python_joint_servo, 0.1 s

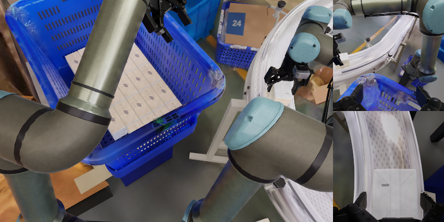R joints 61 -68 83 -92 -96 -24, 555 -412 179, -24 2 -97, 5 100 0, 88. L joints 70 -67 43 -46 -136 -74, 502 -10 512, -46 -61 -65, -86 50 14, 87. Camera 13 4 987, 48 2 -88, 4 -100 0
right.servo_j([1.071, -1.193, 1.446, -1.610, -1.684, -0.424])
right.gripper.move(0.088)
left.servo_j([1.230, -1.172, 0.743, -0.809, -2.382, -1.291])
left.gripper.move(0.087)

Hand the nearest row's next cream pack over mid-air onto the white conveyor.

right.servo_j([1.071, -1.198, 1.433, -1.593, -1.684, -0.424])
left.gripper.move(0.088)
